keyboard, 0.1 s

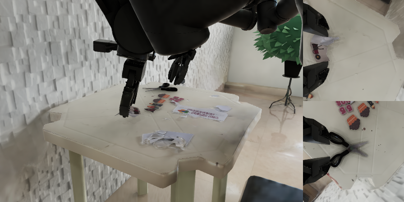R 97 275 1025, -37 92 -13, -33 0 94, 34. L -75 277 675, -20 98 4, 11 -1 99, 65. Camera 305, 0 34 94, 100 0 0

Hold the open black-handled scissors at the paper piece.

R> f2 s9 e4 z12 L> a2 r2 w2 i1 e4 x19
